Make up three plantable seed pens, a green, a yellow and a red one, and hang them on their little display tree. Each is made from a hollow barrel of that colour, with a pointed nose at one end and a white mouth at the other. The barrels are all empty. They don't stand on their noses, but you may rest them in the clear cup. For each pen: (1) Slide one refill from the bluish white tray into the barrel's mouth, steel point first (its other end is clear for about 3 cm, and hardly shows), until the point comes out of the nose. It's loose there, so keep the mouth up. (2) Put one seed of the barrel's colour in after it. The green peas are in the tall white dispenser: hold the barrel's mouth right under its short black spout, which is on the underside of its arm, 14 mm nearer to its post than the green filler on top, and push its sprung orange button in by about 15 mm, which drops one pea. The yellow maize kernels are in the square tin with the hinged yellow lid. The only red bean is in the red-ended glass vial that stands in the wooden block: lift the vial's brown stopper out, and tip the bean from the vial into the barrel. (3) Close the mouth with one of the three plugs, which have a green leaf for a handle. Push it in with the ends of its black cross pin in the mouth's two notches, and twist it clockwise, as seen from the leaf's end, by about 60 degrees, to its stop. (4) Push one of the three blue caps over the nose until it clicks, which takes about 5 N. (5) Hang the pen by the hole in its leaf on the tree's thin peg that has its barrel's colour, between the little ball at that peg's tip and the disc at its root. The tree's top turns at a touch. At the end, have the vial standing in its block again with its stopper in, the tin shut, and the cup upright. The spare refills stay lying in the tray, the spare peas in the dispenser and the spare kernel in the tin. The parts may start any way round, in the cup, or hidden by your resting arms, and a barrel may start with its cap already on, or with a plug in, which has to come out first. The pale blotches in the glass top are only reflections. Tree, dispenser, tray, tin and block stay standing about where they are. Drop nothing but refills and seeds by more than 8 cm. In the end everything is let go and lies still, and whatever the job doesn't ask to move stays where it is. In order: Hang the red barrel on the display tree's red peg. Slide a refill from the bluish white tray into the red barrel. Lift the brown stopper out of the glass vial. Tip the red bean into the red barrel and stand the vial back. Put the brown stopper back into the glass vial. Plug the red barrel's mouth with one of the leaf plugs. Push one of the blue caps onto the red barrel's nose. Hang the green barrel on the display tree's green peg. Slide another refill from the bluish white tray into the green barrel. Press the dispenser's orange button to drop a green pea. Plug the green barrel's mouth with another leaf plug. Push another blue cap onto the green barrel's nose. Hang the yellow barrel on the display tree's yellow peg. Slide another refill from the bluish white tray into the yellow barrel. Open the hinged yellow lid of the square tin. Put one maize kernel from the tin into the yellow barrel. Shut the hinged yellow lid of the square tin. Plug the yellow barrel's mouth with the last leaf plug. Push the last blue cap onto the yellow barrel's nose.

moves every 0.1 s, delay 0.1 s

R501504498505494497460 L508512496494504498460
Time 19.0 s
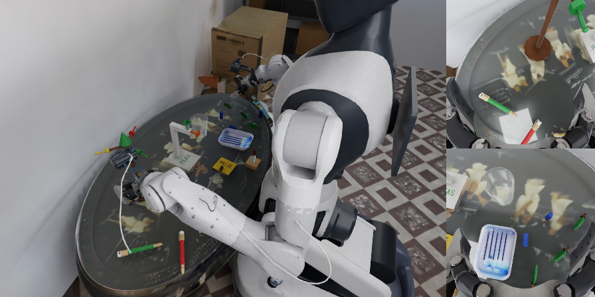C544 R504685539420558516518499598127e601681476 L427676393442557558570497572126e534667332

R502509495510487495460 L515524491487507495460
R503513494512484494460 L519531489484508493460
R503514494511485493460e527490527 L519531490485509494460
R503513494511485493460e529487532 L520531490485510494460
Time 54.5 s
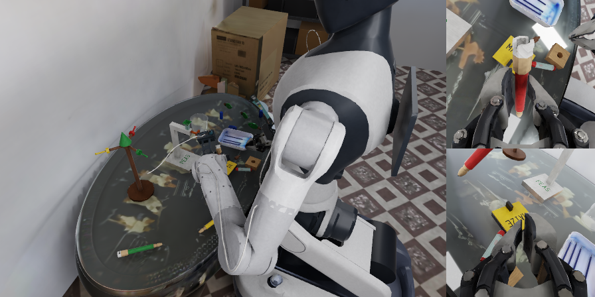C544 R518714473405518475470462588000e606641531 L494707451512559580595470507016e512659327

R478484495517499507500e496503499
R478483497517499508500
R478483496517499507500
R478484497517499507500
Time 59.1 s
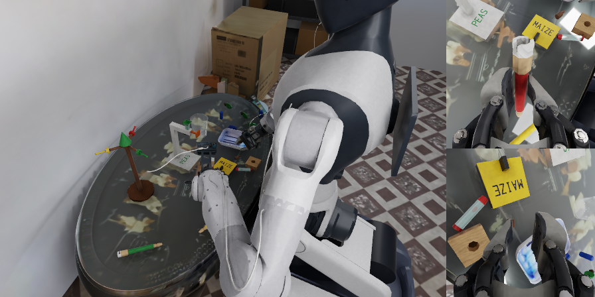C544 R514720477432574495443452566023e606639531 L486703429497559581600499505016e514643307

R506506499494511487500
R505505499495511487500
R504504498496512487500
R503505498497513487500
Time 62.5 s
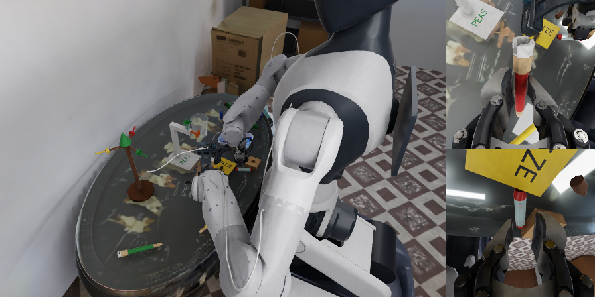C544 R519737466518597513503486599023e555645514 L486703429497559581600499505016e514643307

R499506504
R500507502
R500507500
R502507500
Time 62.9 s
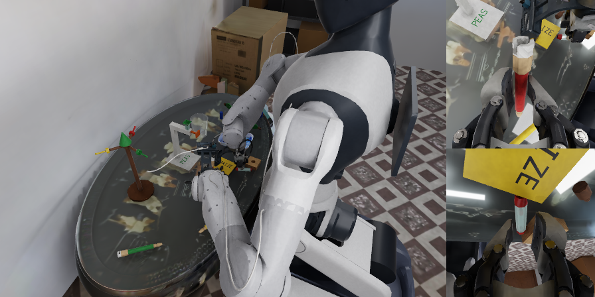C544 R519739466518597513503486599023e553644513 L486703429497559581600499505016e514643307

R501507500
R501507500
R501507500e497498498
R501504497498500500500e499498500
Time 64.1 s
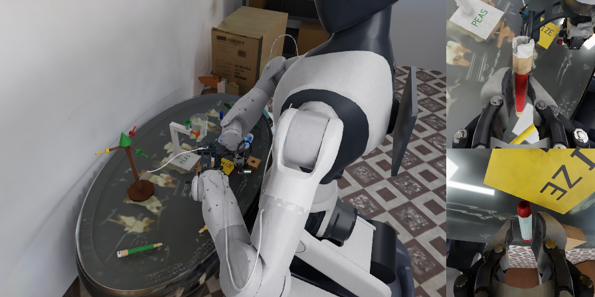C544 R519743462520598503504496600023e554647512 L486703429497559581600499505016e514643307

R500500492498500499500
R500500492498501498500
R500500493498501498500
R499501498
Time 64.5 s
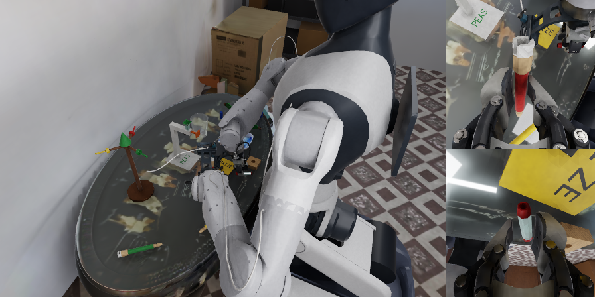C544 R518742459522598501504499600023e553647511 L486703429497559581600499505016e514643307

R499502502e497495501
R500502502e497495501
R499501504
hold
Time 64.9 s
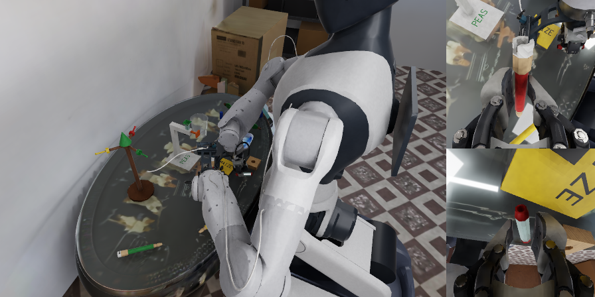C544 R518743459523597499504500600023e552646510 L486703429497559581600499505016e514643307

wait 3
R500501500
R500501500500500500477
R500500500500500500477
R501500499500500500486
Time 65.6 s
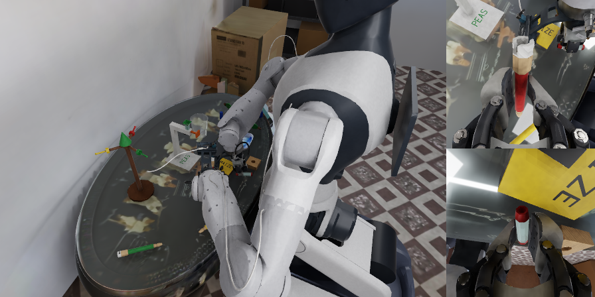C544 R518743459523597500504499600015e552646511 L486703429497559581600499505016e514643307

R501500499500500500486
R501500499500500500486
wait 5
R500493500500499504490 L499494514499504496490
R499485500500499509490 L498489528499507491490
R499483500500500509490 L493485531500506492490
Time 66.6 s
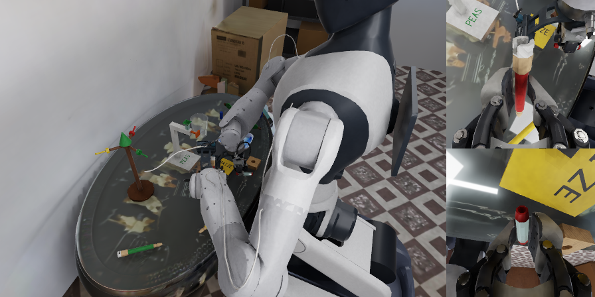C544 R518742459519598500504499600015e554646512 L487702432503560580600494501016e512644310

R499484501500499509490 L493487530499506493490
R498486503500497510490 L495487533499508491490
R499488503500497509490 L495487531499507492490
R501491505501495509490 L493487530499507493490
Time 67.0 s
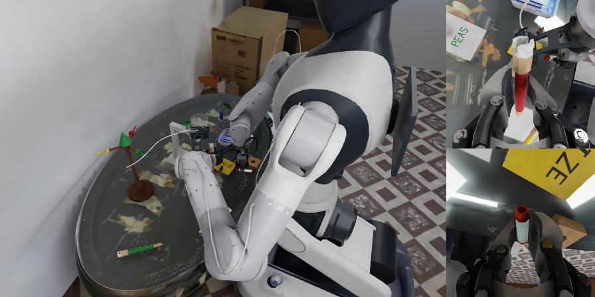C544 R518736460506600501502499600015e559644518 L486697444519560578598481491016e504651323

R502494508502492511490 L495487533499508491490
R503495508501492509490 L494488530499507492490
R504495509501490510490 L495493516499503497490
R501495512503488513490e524498513 L497498505
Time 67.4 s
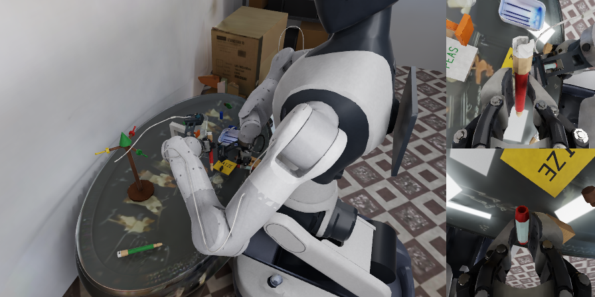C544 R518734463491600502491497600015e564642523 L484692455533558575594470482016e497653336

R503494512504487514490e525498513
R505494509503488513490
R503492509505487513490
R500491510506487513490
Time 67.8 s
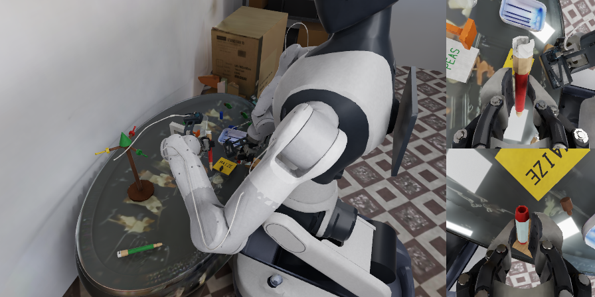C544 R518732467470595504475488596015e573640528 L484692456533558574594470482016e496653337

R498489509506488513490
R497488510507489513490e520497507
R495486508508488513490e520499505
R496487506507489513490
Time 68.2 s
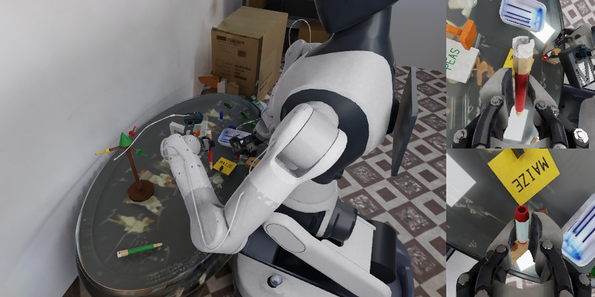C544 R516727471450586506462472588015e579637531 L484692456533558574594470482016e496653337

R494486506508490513490
R493484507510490513490
R490481506510490513490
R490482506510491512490e513502502
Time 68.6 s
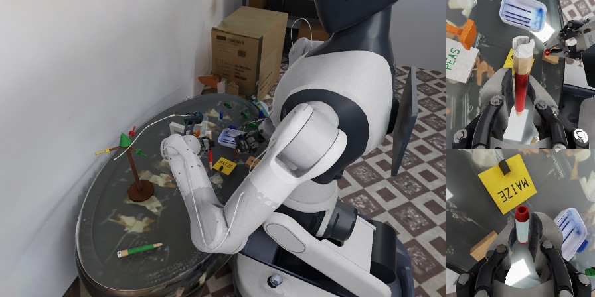C544 R513720473433574507457454577015e583635532 L484692456533558574594470482016e496653337

R487480506511492513490e514505500
R487480504511493513490
R484477502512492513490
R483477502513493512490
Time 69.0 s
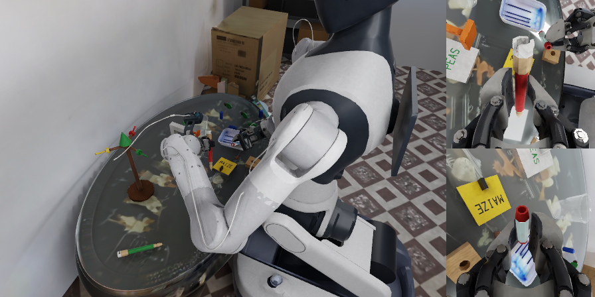C544 R507711475419558508459434563015e586635533 L484692456533558574594470482016e496653337

R480474502513494513490e504505499
R479473502513494513490e507508498
R479474503513496513490
R477472502513496513490
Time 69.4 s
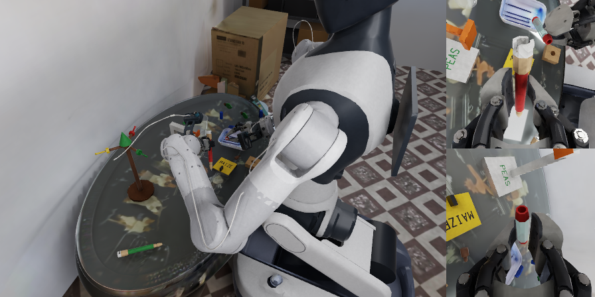C544 R499700475408539509469417545015e585637532 L484692456533558574594470482016e496653337

R485483500508497507490
R484481501508498508490
R479475501511498511490e495505497
R482479500509499508490e497505497
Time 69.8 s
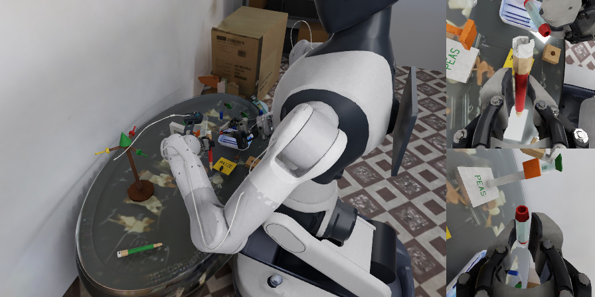C544 R492691475403525509479407532015e583637532 L484692456533558574594470482016e496653337

R485483501507500506490
R485482499507499507490
R485482500507499507490
R487486501506500506490
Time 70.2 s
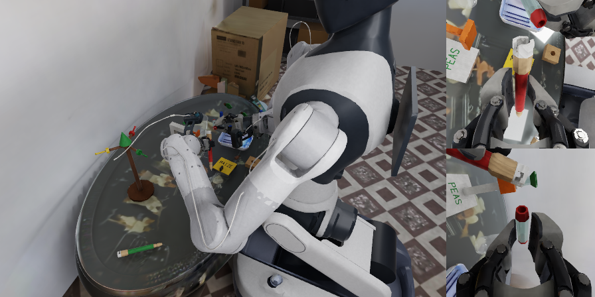C544 R487684474401514509488403522015e580638530 L484692456533558574594470482016e496653337

R490489501505500504490
R491493498504500504490
R492494497504500504490
R493497496503500503490
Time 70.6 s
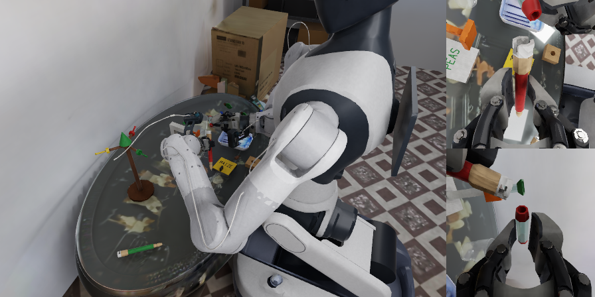C544 R483680473401507509494401515015e578639529 L484692456533558574594470482016e496653337

R494498496503500502490e500509496
R493499496503500503490e501510495
R494499496503500503490
R496500498
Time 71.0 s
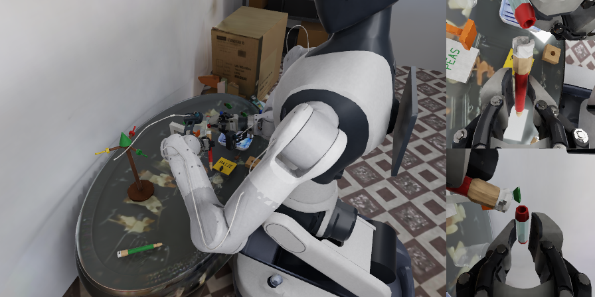C544 R481680471400503509498401511015e577642528 L484692456533558574594470482016e496653337

R498499500
R498499501
R498499501
R498499501
R499499502
R499499502
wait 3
R499500501504500501490
R500500501508500501490
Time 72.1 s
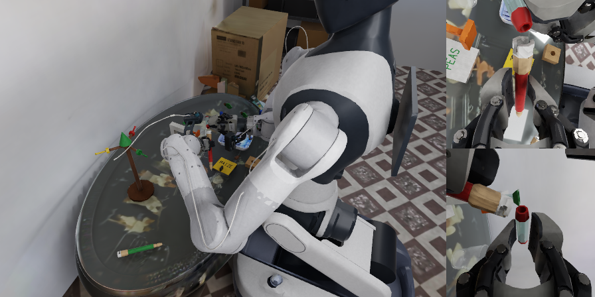C544 R480679471400502509499400509015e576643527 L484692456533558574594470482016e496653337

R500501499510500501490
R501501498510500501490
R500502498510500501490e505508497
R501502498509499501490e508509497
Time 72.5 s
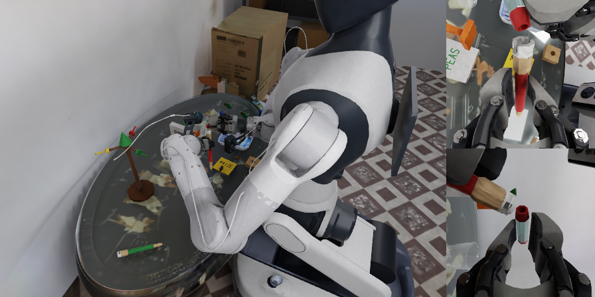C544 R480679471400498509501400495015e575643527 L484692456533558574594470482016e496653337

R501503501505500500490
R501502501
hold
hold
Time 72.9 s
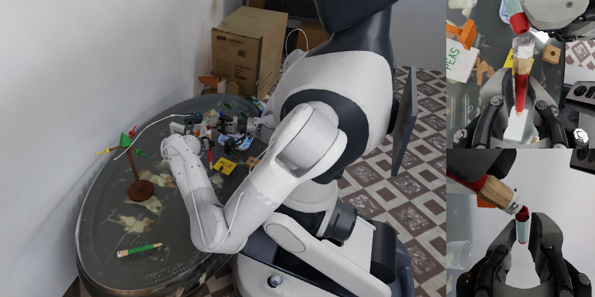C544 R480680471400497509502401489015e577645526 L484692456533558574594470482016e496653337

hold
R500499499502500501490
R500499498505500501490
R501500498506500501490
R501500497506500500490e506506498
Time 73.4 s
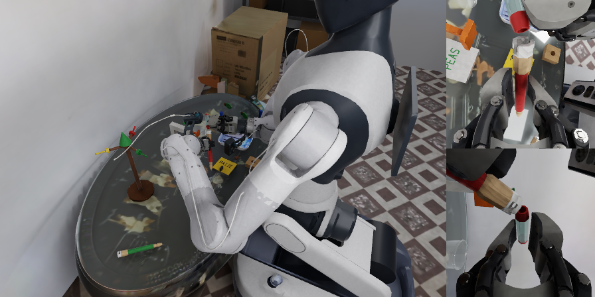C544 R480679471400496509503401484015e577645526 L484692456533558574594470482016e496653337

R501500498508500500490e507507498
R501499499509500501490
R500499499510500501490
R500499499511500501490
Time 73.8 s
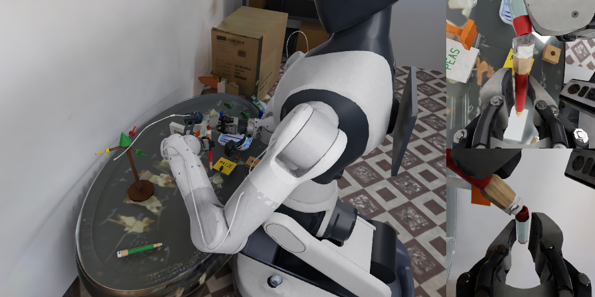C544 R481678470401493508504404472015e578647525 L484692456533558574594470482016e496653337

R500498498512500502490e505505498
R500499498512500502490e506506498
R501501500511500501490
R500499499512500501490
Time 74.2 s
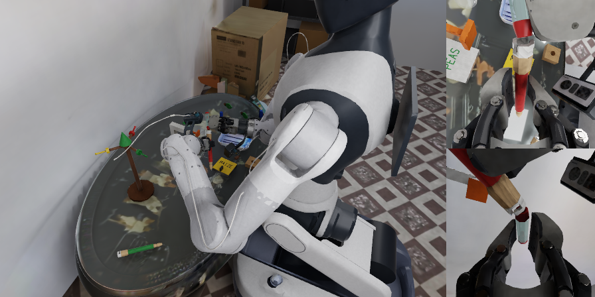C544 R481677469401489507507410456015e579648525 L484692456533558574594470482016e496653337

R500499499512500501490
R500498498512500501490
R500499497512500501490
R500498497512499502490
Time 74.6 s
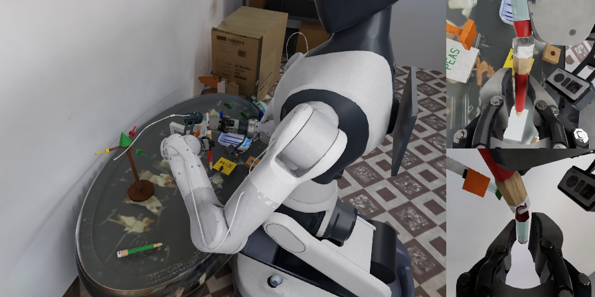C544 R481677469401487505508419441015e578648525 L484692456533558574594470482016e496653337

R500499498507499501490
hold
hold
hold
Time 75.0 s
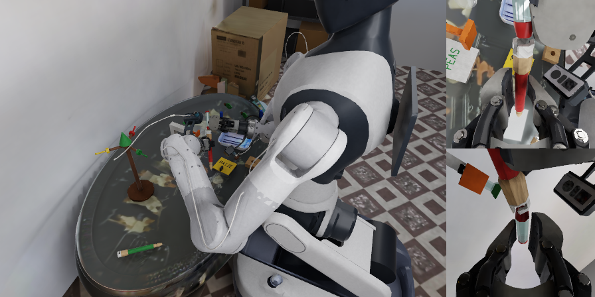C544 R481676468401485503509425435015e578647525 L484692456533558574594470482016e496653337

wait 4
R502493507496500500490
R504486515492499499490
R509494513486498498490
R513505507482498498490
R516515502481497496490
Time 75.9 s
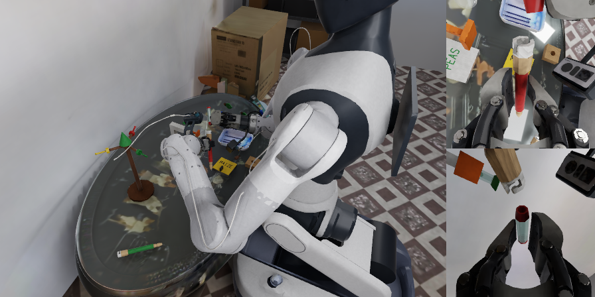C544 R484675472401488503509414450015e583644528 L484692456533558574594470482016e496653337

R517517501481497496490
R517516501481498496490
R517516501481498495490
R517516501481498496490
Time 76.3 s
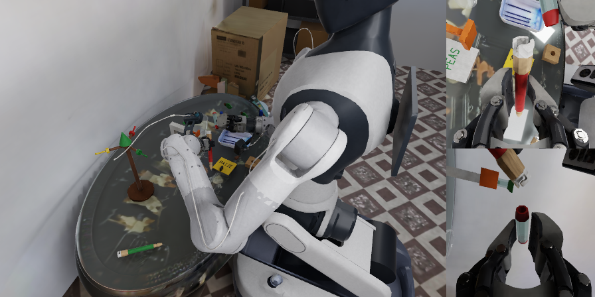C544 R489680473400494501505404473015e588644529 L484692456533558574594470482016e496653337

R517516501481498496490
R517517501482498495490
R517516502482498495490
R517516501481498495490
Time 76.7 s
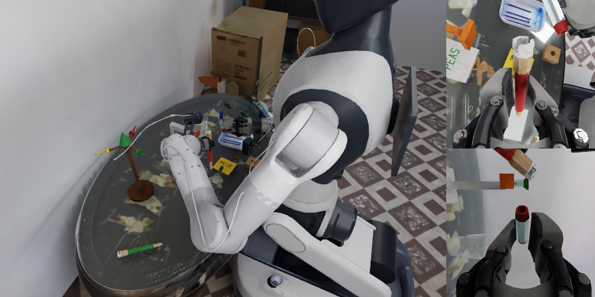C544 R496686473400500499500400500015e593643530 L484692456533558574594470482016e496653337

R517516501481498496490e518498501
R517515501481498496490e519499500
R517516504481499495490
R516515504482499495490
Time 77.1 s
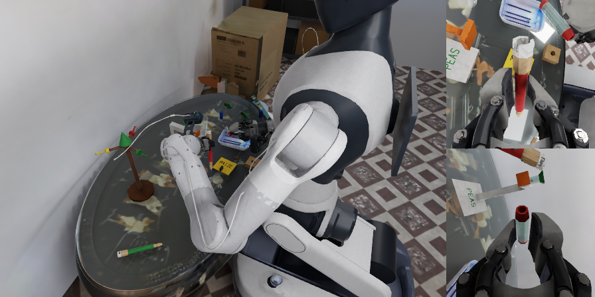C544 R502692473400506494493404528015e599642531 L484692456533558574594470482016e496653337

R517516502482499495490
R516515503482499495490
R516515503483499495490e519498498
R516515504483500495490e522499497
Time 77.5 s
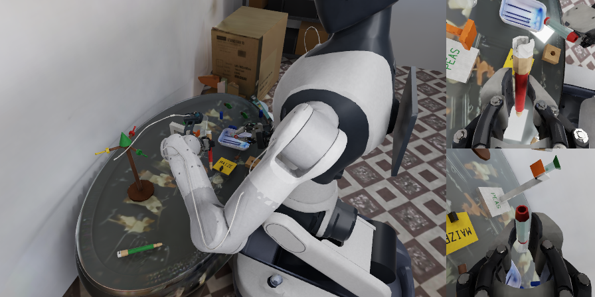C544 R508698473401512489485416553015e603640531 L484692456533558574594470482016e496653337

R517516504482500495490
R516515503482500495490
R516516504482500494490
R516516503482500494490
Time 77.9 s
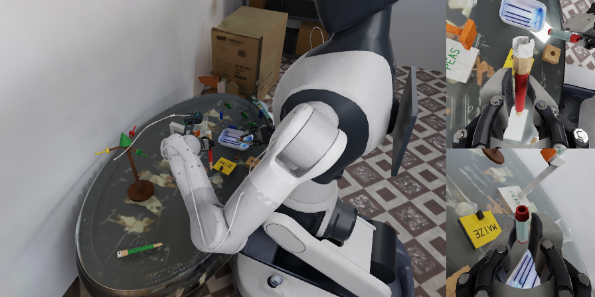C544 R515704473402516485478435573015e609639530 L484692456533558574594470482016e496653337

R516516504483500495490e517499496
R517516503483500495490e516500495
R517517505482500494490
R517516504482500493490
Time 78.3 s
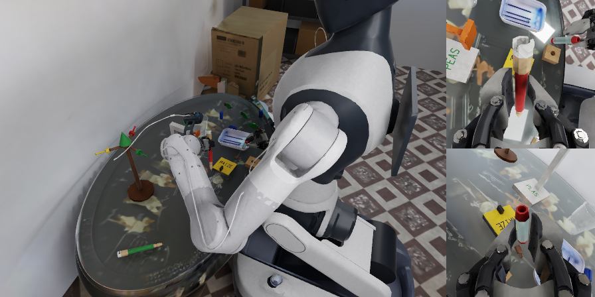C544 R521710474404519479473459587015e614639529 L484692456533558574594470482016e496653337

R516516504483500494490
R517516503483500494490
R516517504483501494490
R510510503490501496490
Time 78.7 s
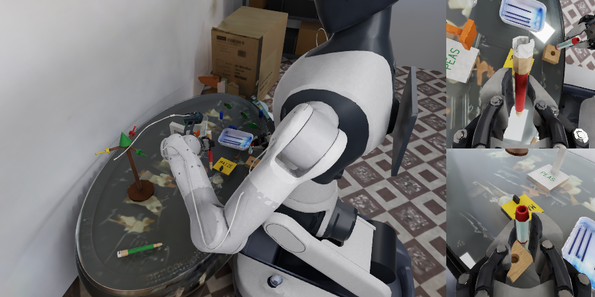C544 R527716474406521473470487595015e616639529 L484692456533558574594470482016e496653337

R505511502496500498490
R503512501
R503514501498500499490
R503511500
